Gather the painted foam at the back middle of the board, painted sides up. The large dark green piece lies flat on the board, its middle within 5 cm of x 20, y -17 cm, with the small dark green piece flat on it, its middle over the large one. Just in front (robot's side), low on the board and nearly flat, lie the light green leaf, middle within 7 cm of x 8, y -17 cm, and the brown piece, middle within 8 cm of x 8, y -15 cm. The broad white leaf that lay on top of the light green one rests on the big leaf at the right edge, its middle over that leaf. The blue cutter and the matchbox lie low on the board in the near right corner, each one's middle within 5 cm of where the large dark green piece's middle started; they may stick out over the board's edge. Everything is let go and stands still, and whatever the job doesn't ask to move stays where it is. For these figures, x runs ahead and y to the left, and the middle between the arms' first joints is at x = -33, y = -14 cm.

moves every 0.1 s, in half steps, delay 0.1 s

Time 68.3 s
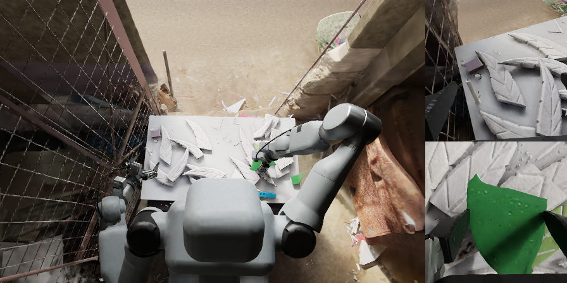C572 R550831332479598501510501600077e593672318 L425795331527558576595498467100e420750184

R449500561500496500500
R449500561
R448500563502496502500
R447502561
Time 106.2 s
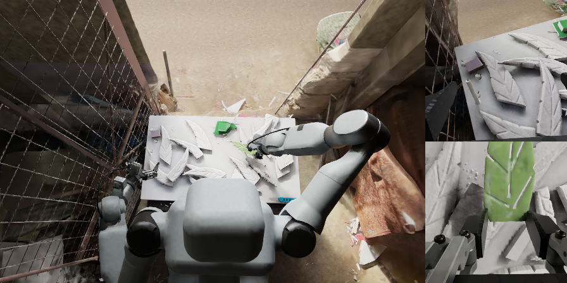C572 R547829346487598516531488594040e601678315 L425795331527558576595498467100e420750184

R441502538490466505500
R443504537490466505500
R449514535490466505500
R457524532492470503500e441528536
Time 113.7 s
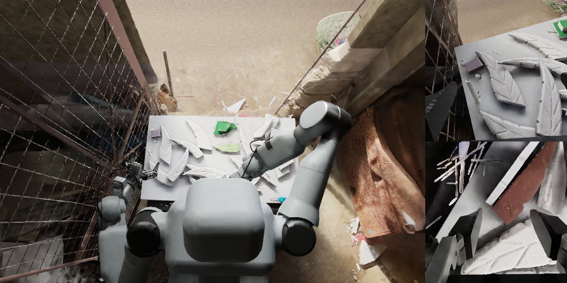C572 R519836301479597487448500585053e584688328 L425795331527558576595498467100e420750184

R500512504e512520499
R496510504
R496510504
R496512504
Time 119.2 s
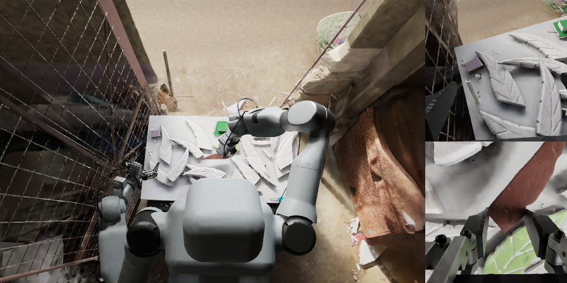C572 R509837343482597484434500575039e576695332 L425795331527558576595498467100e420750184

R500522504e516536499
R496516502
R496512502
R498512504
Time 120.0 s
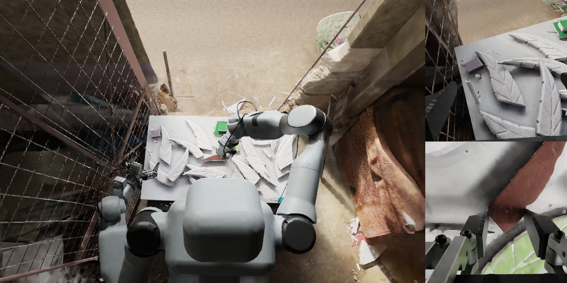C572 R510845343482597484434500575039e578704332 L425795331527558576595498467100e420750184

hold
hold
hold
R498498502500500500514 L502512524498488500461
R498500502500500500512 L504524546498476500461
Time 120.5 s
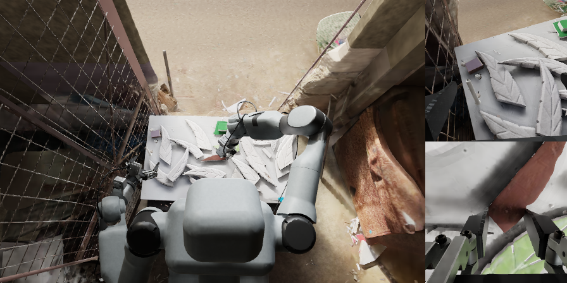C572 R509845343482597484434500575040e579705332 L424796332526559577595498469096e420751184

R500472502500500500509 L518526563500470498470e506556540
R498446500 L520528566498468498489e503560550
R496454504e523478492 L522516542498484498500
R511456505500502502500e531478487 L522510540502486498500
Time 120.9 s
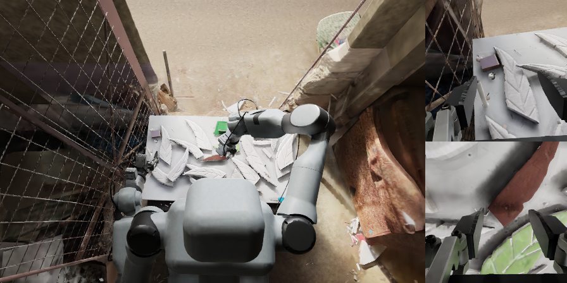C572 R509839344482597484434501575050e580701331 L424802343509561579600499490063e422761192

R527446508 L506520544498478500500e488538545
R529440513500504500500 L516522547498480498500e457528552
R542458516500512500500 L516524547498482500500
R558474519500520500500 L515528549498478500500
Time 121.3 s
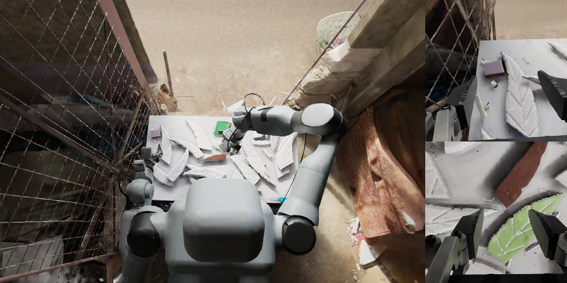C572 R514829346481597484436500577050e587695328 L425805351496562579600499506063e419769201

R562484520500520500500 L516524545498480500500e482540568
R562488518500518500500 L516522543498482498500e496540567
R564486520500518500500 L512522543498480500500
R570486524500518500500 L510524545498478500500
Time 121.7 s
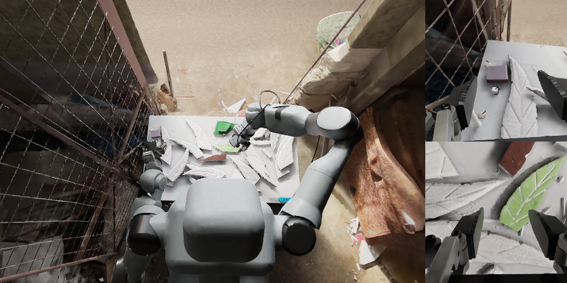C572 R526826350479597487446500584050e597692323 L426810359483563576598500522063e418777213

R569486524498518500500e532480475 L510528543498480498500e526540566
R570486524498518500500e530480475 L506530542498482498500e514530563
R573486527500518498500 L504532540498484500500
R573486525500518500500 L500542542498492498500
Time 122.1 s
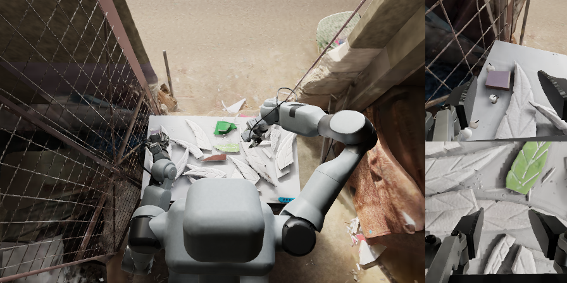C572 R540823355478597489457500590050e604689317 L426815367472564571593500536063e423784226

R571486526500518500500 L492554543e468504549
R573486525500518500500 L482558542496500500500e447496551
R569486526500518500500 L479560538
R571486528500520500500 L481558538496500500500
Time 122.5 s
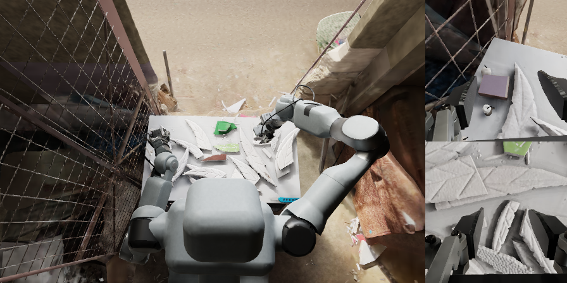C572 R554820359477597492468501595050e611688312 L425825375471565570593500538063e419786235

R571486526500518500500 L479562534e468494543
R573486525502518500500e516488478 L486536521e461490532
R571486526502518500500e514488481 L493512507
R567488524500516498500
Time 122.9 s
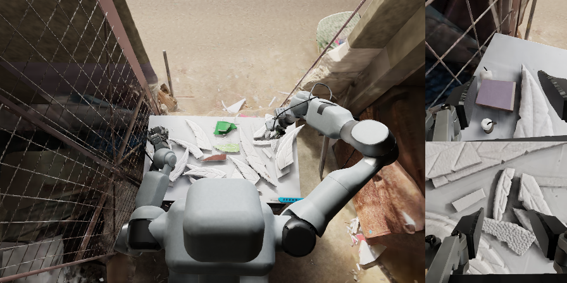C572 R567818364476597495480500598050e615687307 L422834381471567569592500538063e414785242

R546492516500512500500
R536492515500510500500 Le469488513
R533492511500510500500 Le461484516
R533492513500508500500
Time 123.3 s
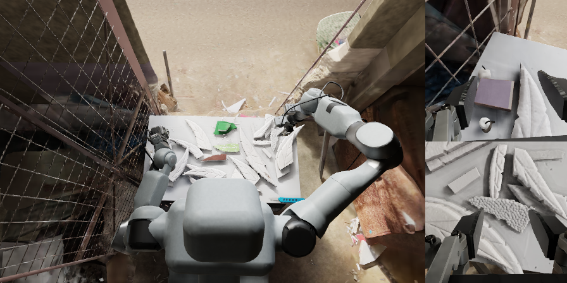C572 R576816368476597497488500599050e617686304 L422834381471567569592500538063e412784243

R529494509500506500500
R523496508500506500500
R518498504 Le477490510
R514498505500504500500 Le473486513
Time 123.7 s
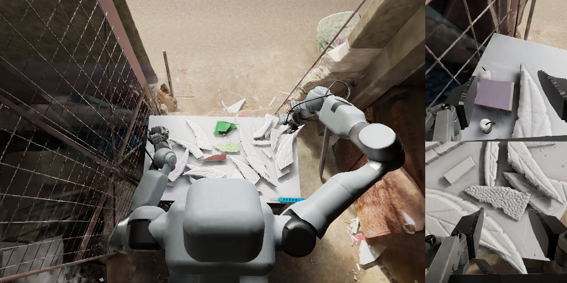C572 R581815369476597498492500600050e618686303 L422834381471567569592500538063e409783244

R513498505
R514498503500504500500
R514498503500506500500
R512498501 Le483492508
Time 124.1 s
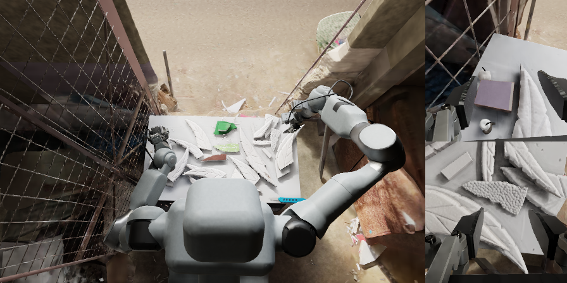C572 R583815370476597499494500600050e619687303 L422834381471567569593500538063e406781245

R508498501 Le483492508
R504498500
hold
hold
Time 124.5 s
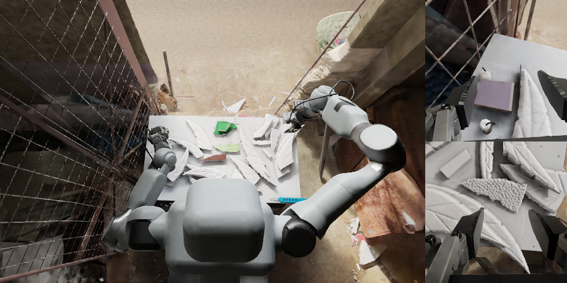C572 R585814371476597499496500600050e619687302 L422834381471567569592500538063e404780246

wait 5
L496504498500500498490
L494508497500500498490
L489510495500500500492
L491512493
L489512493
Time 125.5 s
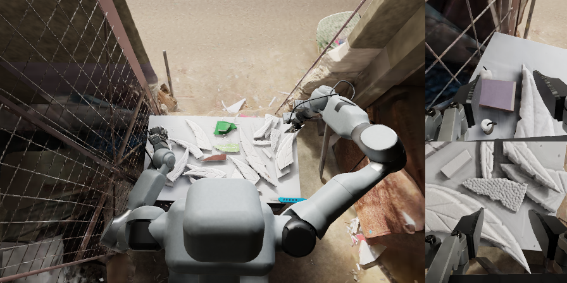C572 R585814370476597499496500600050e619686302 L421835381472567569593499538053e403780246

L489510493e484490501
L487510493e484490501
L493512495
L498514496
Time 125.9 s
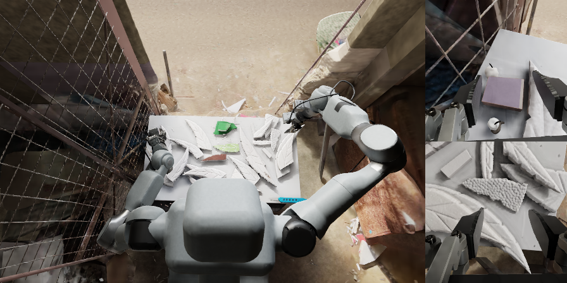C572 R585814370476597499496500600050e619686302 L419837380472567569592500538053e401778245

L498516496
L498516496
L500516496
L500516496
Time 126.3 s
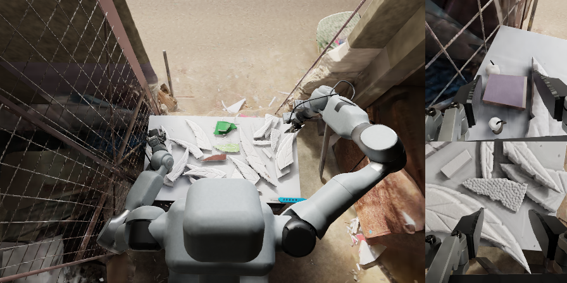C572 R585814370476597499496500600050e619686302 L418839380472567569592500538053e401778245

L500514496
L500508496
L502504496
L502502498
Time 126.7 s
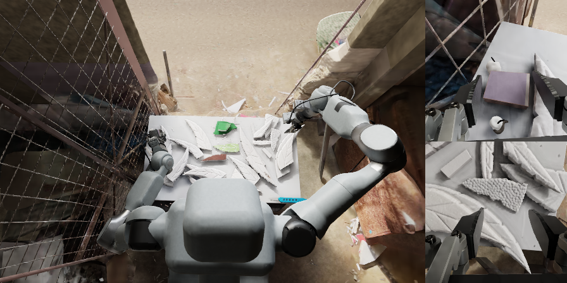C572 R585814370476597499496500600050e619686302 L418841380472567569592500538053e401778245

L502502498
L502502498
L502502498
L502502498
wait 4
L500504500
L500506500
L498508498
L498508498
L496508498
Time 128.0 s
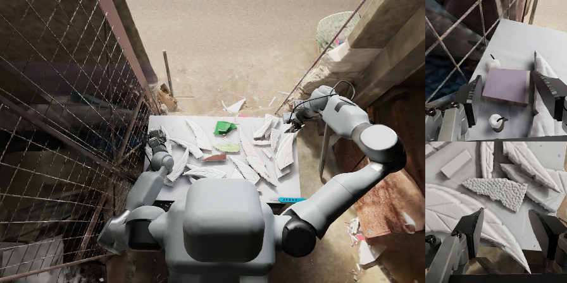C572 R585814370476597499496500600050e619686302 L418842379472567569593500538053e401778245

L496508498
L494508497
L494508497
L494506499
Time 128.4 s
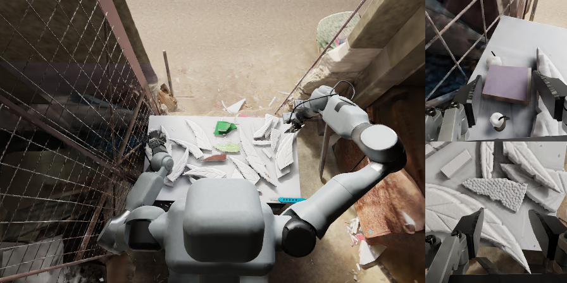C572 R585814370476597499496500600050e619686302 L418844379472567569593499538053e401778245

L496502500
hold
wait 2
L498500500500500500495
L498500500500500500495
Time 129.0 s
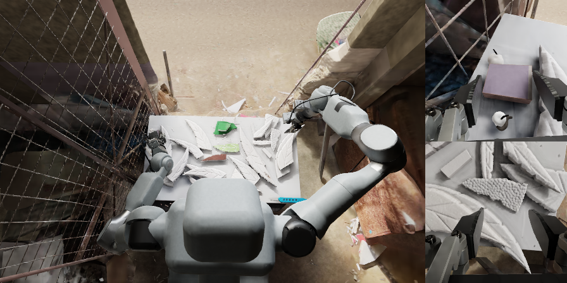C572 R585814370476597499496500600050e619686302 L417844379472567569593500538052e401778245

L500500500500500500492
L500500500500500500492
L500500500500500500495
L500500500500500500495
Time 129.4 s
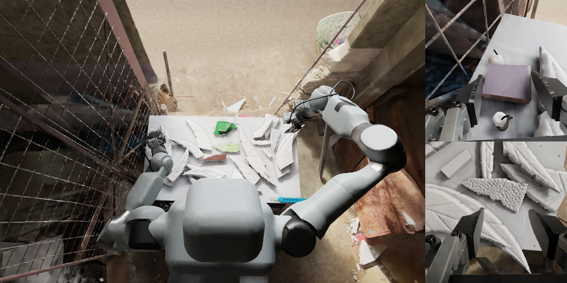C572 R585814370476597499496500600050e619686302 L417844379472567569593500538050e401778245

L500500500500500500506
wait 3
L506470501
L513440505
L537422513502504500500
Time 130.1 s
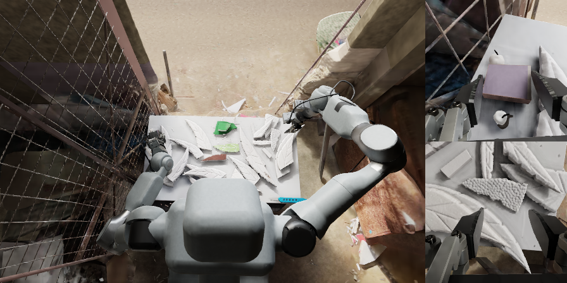C572 R585814370476597499496500600050e619686302 L418842378472567568593501538050e401778245

L558422515504510500500
L578450513508520497500
L581480508508526497500
L566498500504524500500
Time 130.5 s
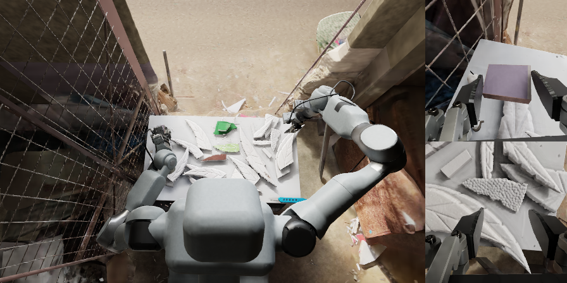C572 R585814370476597499496500600050e619686302 L429830381479565573596499529050e400778246

L564500500504524502500
L571498503506524501500
L577498503506524499500
L548498502504516500500
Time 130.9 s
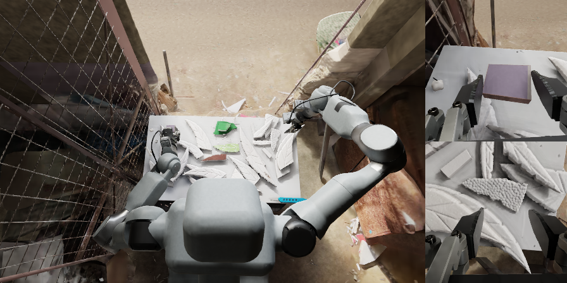C572 R585814370476597499496500600050e619686302 L443830381491562578599499512050e398776247

L547498504504516500500
L563498506506520499500
L577500505506524499500
L546500502502516500500
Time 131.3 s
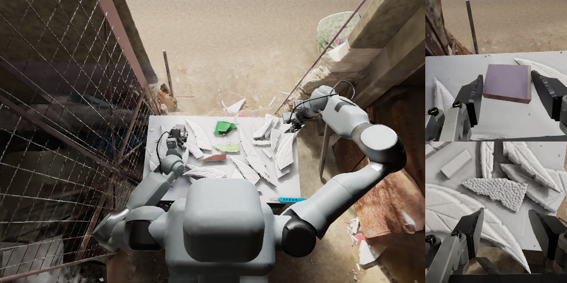C572 R585814370476597499496500600050e619686302 L455830382503560580600498498050e397776249

L544498502502514502500
L561498504506520501500
L579500503506526499500
L546502502502516500500
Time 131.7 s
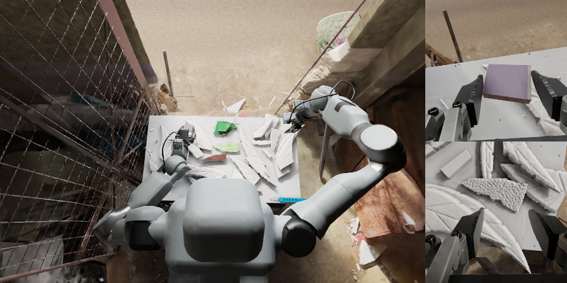C572 R585814370476597499496500600050e619686302 L467830382514557581599499484050e397776252

L544500500502514500500
L562500496504520502500
L576500493506522499500
L550498495504514500500
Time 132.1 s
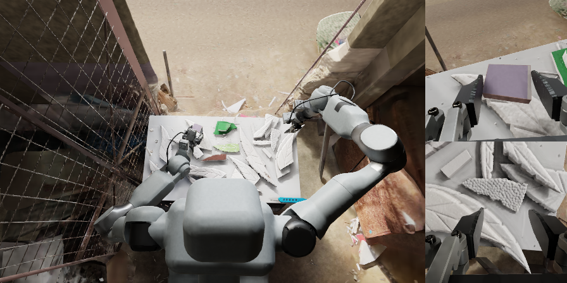C572 R585814370476597499496500600050e619686302 L478830381524555580596500471050e397776256

L549500491500514500500
L561498488500518500500
L575496483500520500500
L547498490500514500500e513508507
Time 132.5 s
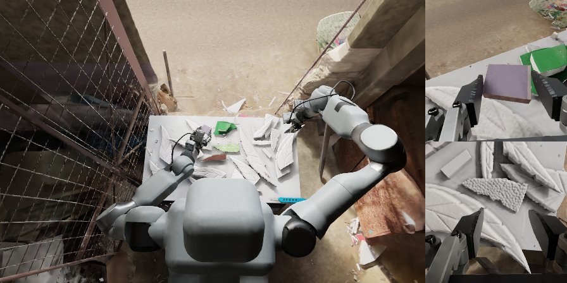C572 R585814370476597499496500600050e619686302 L490830379533555577592500460050e398777259

L549498487500514500500
L557500483500516500500
L574498477500520498500
L547498486500512500500
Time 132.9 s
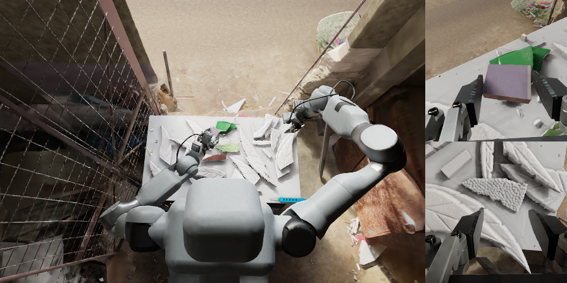C572 R585814370476597499496500600050e619686302 L501830375542555572586500450050e400778261

L545498486500512500500
L561498482500516500500
L574498479500520500500
L547498486500512500500
